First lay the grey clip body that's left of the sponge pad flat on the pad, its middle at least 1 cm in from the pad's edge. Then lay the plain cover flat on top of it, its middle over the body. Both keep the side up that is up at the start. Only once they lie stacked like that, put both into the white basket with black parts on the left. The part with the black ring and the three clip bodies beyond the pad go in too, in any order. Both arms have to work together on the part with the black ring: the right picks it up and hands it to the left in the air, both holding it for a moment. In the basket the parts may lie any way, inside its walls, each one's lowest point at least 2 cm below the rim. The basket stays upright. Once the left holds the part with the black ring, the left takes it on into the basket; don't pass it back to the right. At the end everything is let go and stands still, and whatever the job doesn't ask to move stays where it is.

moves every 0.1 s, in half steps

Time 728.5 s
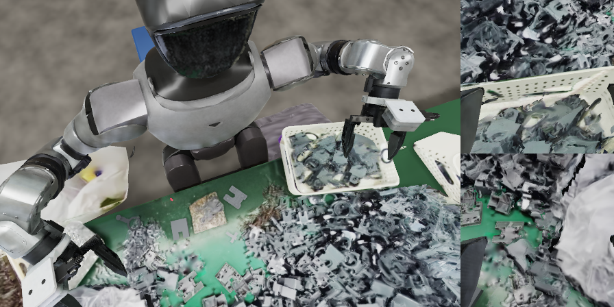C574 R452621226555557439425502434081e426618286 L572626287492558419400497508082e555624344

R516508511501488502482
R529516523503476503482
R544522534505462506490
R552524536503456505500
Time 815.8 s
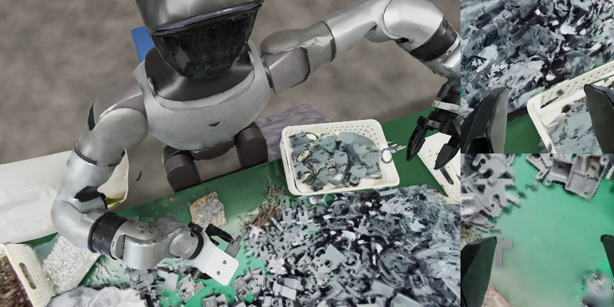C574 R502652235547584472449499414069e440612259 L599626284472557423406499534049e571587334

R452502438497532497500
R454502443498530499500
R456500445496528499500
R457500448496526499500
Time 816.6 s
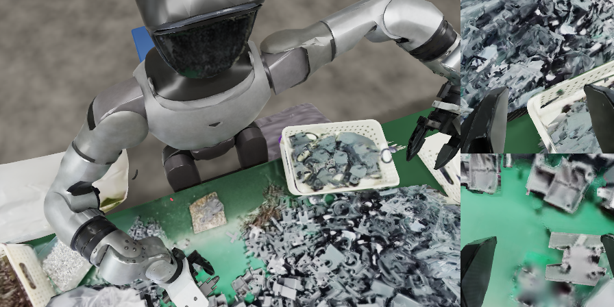C574 R488655221537584460427499431069e437612262 L599626284472557423406499534049e571587334

R478496475498512499500
R482496478498510499500
R483494478496510499500
R483494478496510501500
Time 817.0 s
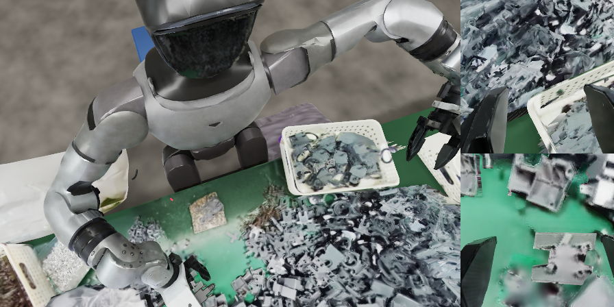C574 R486656218535584458424499435069e437612262 L599626284472557423406499534049e571587334

R483494478496510499500
R483494478496510499500
R488492484496508499500
R491490487
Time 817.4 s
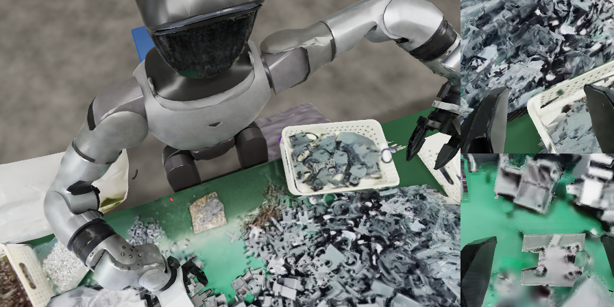C574 R484657217534584457422499438069e437612263 L599626284472557423406499534049e571587334

R495490490
R495490490
R495490490
R496490493
R498492493
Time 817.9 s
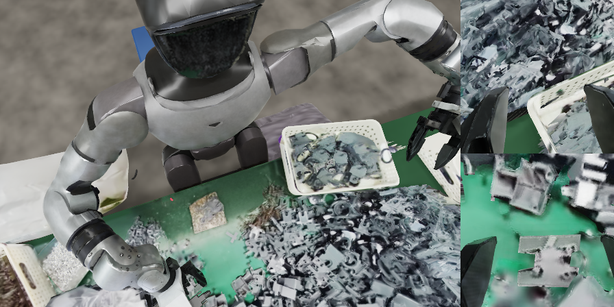C574 R484656216533583456421499439069e436612263 L599626284472557423406499534049e571587334

R499494496
hold
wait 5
R498530501
R495560503500502500500
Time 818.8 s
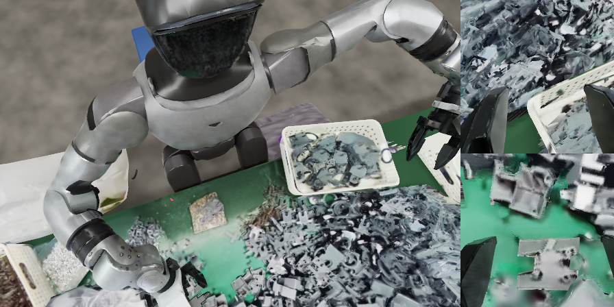C574 R484658215534583455421499439069e436613263 L599626284472557423406499534049e571587334

R493560502
R495548503
R497538503
R498534506
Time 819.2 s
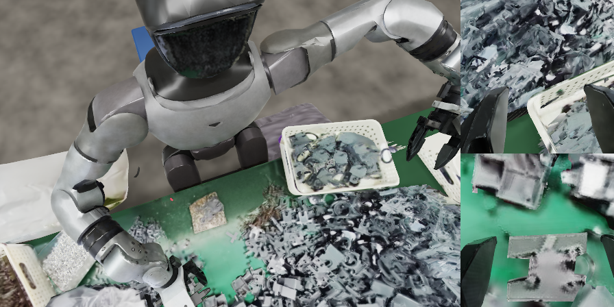C574 R483665215533582454420499440069e437616265 L599626284472557423406499534049e571587334

R498526506
R498518506501500502460
R498514508503500503460
R498512508503500503460
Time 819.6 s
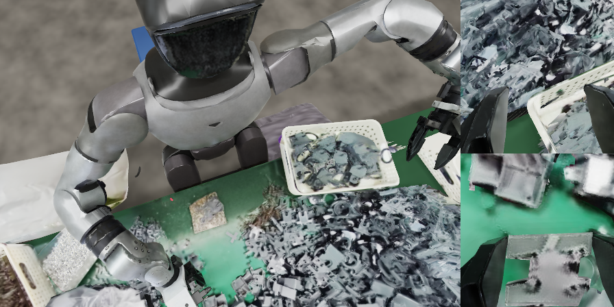C574 R484666215533582454420499440054e438617265 L599626284472557423406499534049e571587334

R498512508503500503460
R496510507503500503460
R496510507503500503460
R498488508
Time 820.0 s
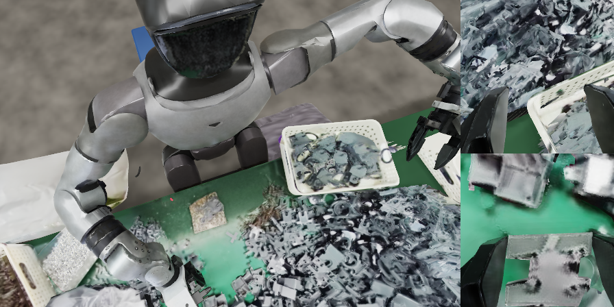C574 R484666215533582454420499440054e438617265 L599626284472557423406499534049e571587334

R498464508
R498444506
R503430497
R507450498
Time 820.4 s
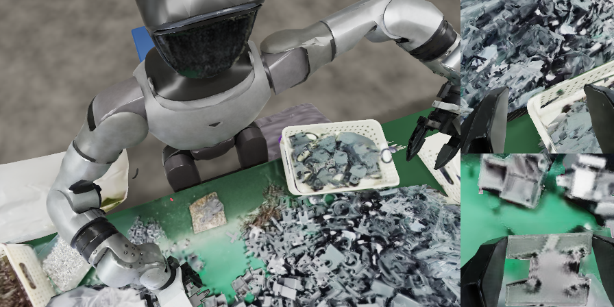C574 R483659216531584455420498440054e437614264 L599626284472557423406499534049e571587334

R506474500
R502488499
R503490497
R503490497
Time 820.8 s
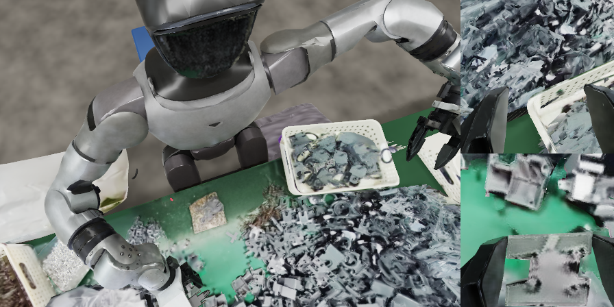C574 R483657216531584456420498440054e436613263 L599626284472557423406499534049e571587334

R503492497
R501494496
R501496496
R501496498
hold
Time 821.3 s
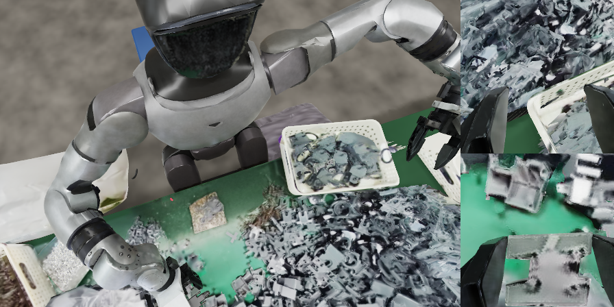C574 R483656216532584455420498440054e436613263 L599626284472557423406499534049e571587334

hold
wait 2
R520496518498488499490
R539490539498476499490
R552488555500466500490
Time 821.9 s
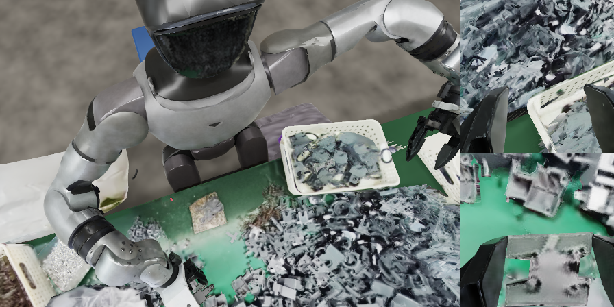C574 R486655218535582455423498436054e436613263 L599626284472557423406499534049e571587334

R555492566502462501490
R545494553502470501490
R546494555501470502490
R551492559501466502490
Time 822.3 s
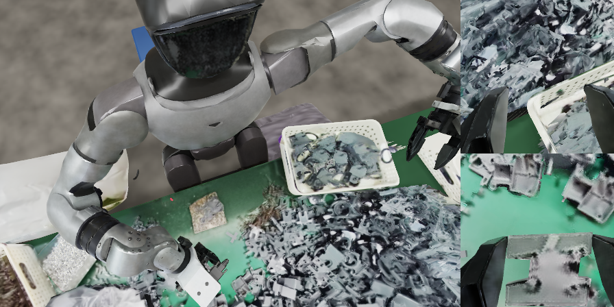C574 R496652228544582463439498421054e438613262 L599626284472557423406499534049e571587334

R542496554503470503490
R542498556503470503490
R547496560503468503490
R542496554502470501490
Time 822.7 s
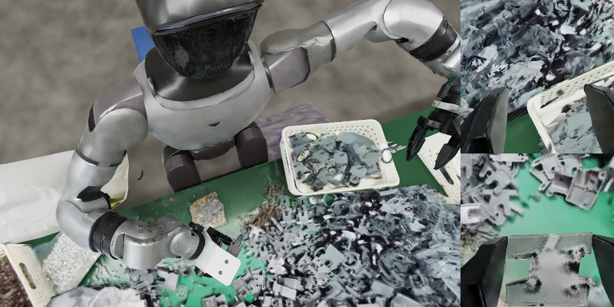C574 R505649236550582472454498411054e442613259 L599626284472557423406499534049e571587334

R540496556501470502490
R545496559503466503490
R542496554504470501490
R538500555503470503490
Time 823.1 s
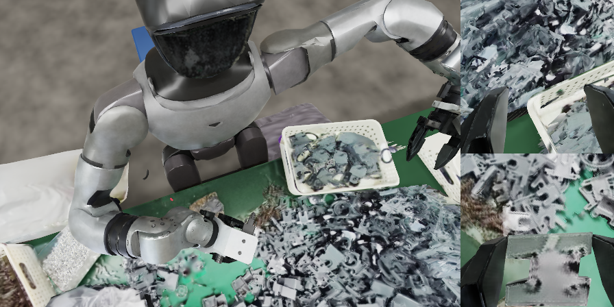C574 R512647244555581481469498405054e447614256 L599626284472557423406499534049e571587334

R544496561501468502490
R538496553501470502490
R538498555503470505490
R543496559503468505490
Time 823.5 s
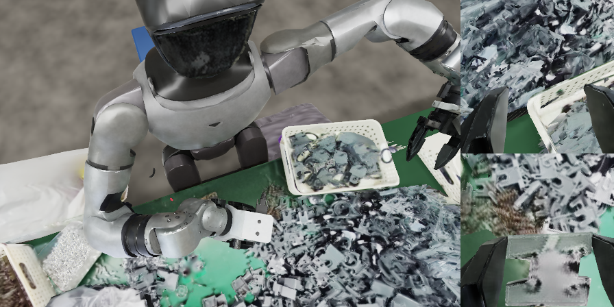C574 R521644253558581491488498401054e455613253 L599626284472557423406499534049e571587334

R539498551503472503490
R535502550501472504490
R544500555501468504490e552480486
R540498547499472502490e548478487
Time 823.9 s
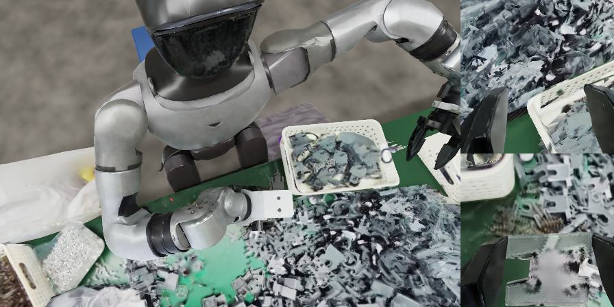C574 R529642262558581503507498400054e465611251 L599626284472557423406499534049e571587334

R539504543501476502490
R549504552503474503490
R549500546499476502490
R548504541499484504490
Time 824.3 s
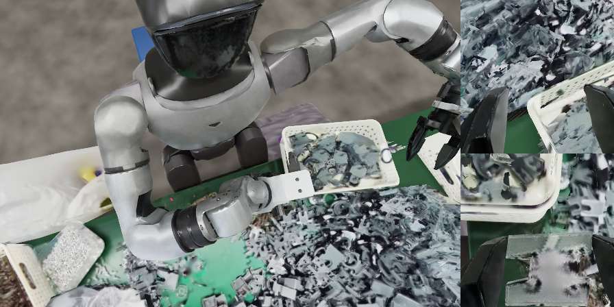C574 R537641270558581511521499402054e474609251 L599626284472557423406499534049e571587334

R552506543499488504490
R562504550499490504490
R541506529
R542508527499496502490
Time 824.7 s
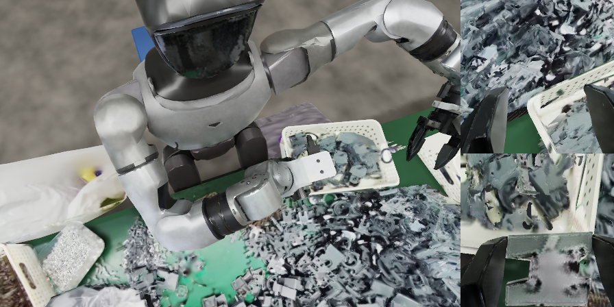C574 R547641278556581516528499404054e485607254 L599626284472557423406499534049e571587334

R551508532499492502490
R567506547500488500490
R546508528
R543524523498498501490
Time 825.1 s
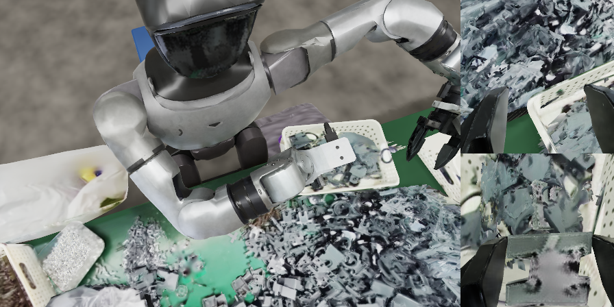C574 R556641285555581519533499406054e494604259 L599626284472557423406499534049e571587334

R545536524498496501490
R550540529498494501490
R539536518
R527536508
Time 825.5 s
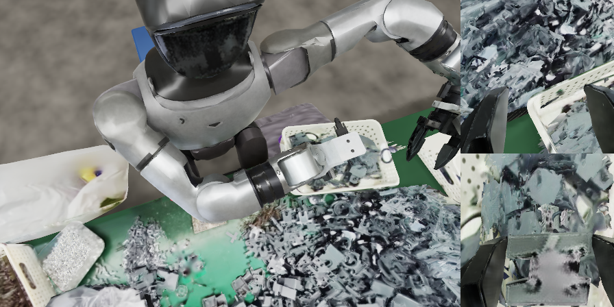C574 R563646289554582520535500406054e500603264 L599626284472557423406499534049e571587334

R517536505
R512534503
R509530505
R507526504
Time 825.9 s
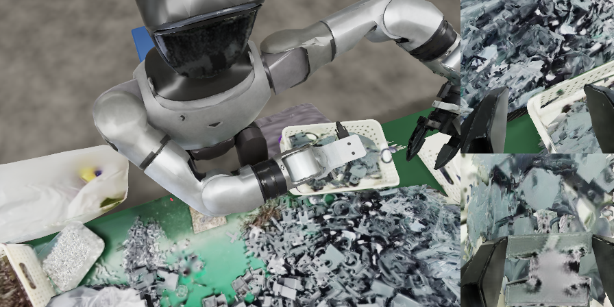C574 R566651289554582519534499406054e501604267 L599626284472557423406499534049e571587334

R507524506
R505522506
R504522507
R505520506
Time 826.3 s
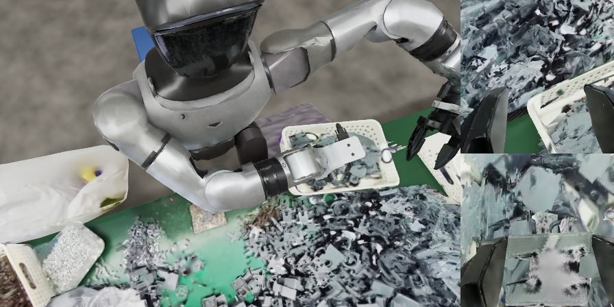C574 R567654290555582519534499406054e502605269 L599626284472557423406499534049e571587334

R502514507498498499514
R501510504498498499512
R498508506498496499510
R499506504
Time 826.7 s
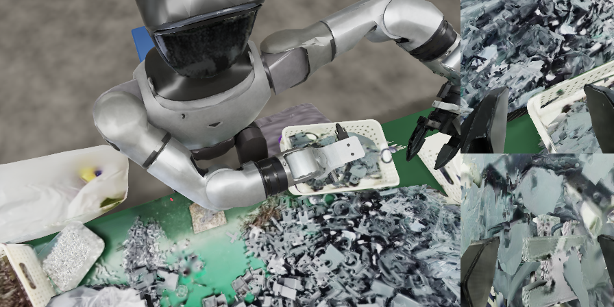C574 R568655290555581520535499406065e502606270 L599626284472557423406499534049e571587334

R498506506
R497506503
R497504503
R499502504
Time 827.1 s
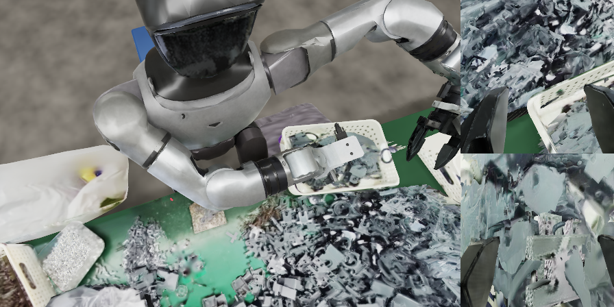C574 R568656290555581519535498407065e502606269 L599626284472557423406499534049e571587334

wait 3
R490474497
R481448492
R460426482
R444420479
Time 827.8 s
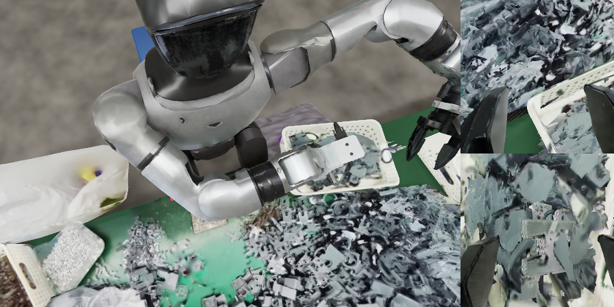C574 R565650288555582518535497406065e500604265 L599626284472557423406499534049e571587334

R433440472
R432462476504496499500
R443480475
R446486471
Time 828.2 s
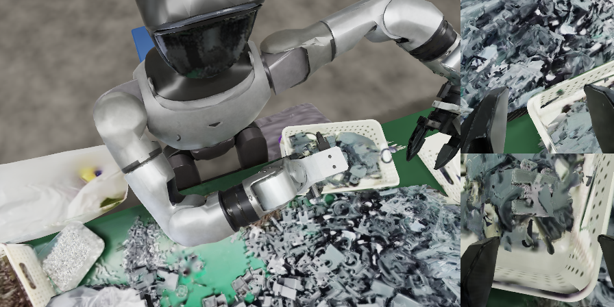C574 R553643280554582518535498406065e490604256 L599626284472557423406499534049e571587334

R450488473
R454490474
R464490481
R471490485
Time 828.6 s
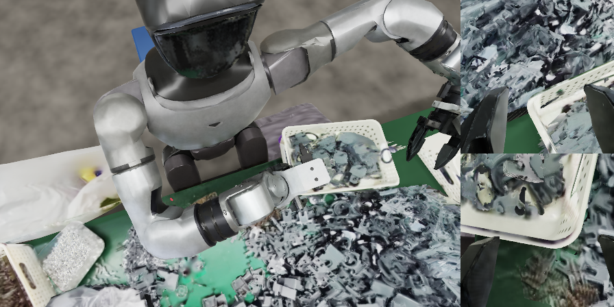C574 R543643275554582519535498406065e481605251 L599626284472557423406499534049e571587334

R477492485
R483492487
R487492488
R489492488
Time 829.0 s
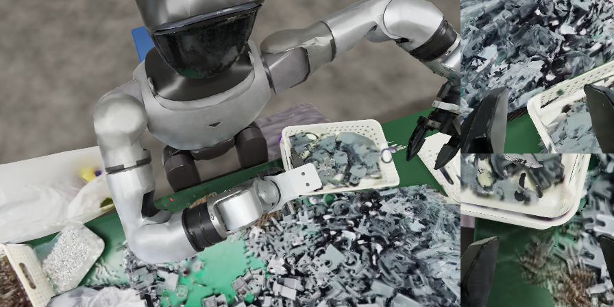C574 R540643273554582520536499407065e477604250 L599626284472557423406499534049e571587334

R489492486
R491492487
R493490489
R498490493
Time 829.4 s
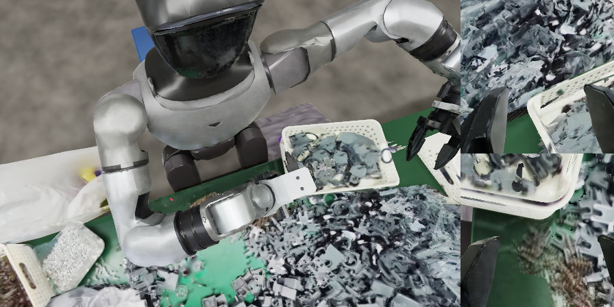C574 R537643271553582520536499407065e474604249 L599626284472557423406499534049e571587334

R501492496
R503492497
R504492495
R504492495
R504492495
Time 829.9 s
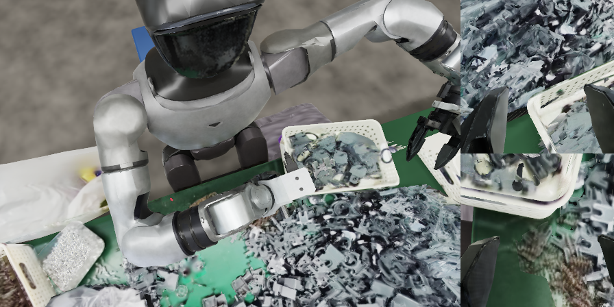C574 R537643271554582520536499407065e474604249 L599626284472557423406499534049e571587334

R503494497
R502496499
hold
hold
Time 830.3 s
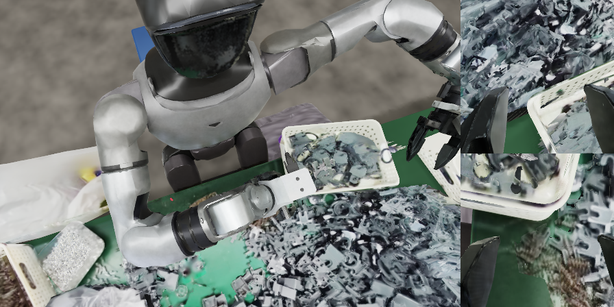C574 R537642271554582520536499407065e474604249 L599626284472557423406499534049e571587334

hold
hold
hold
hold
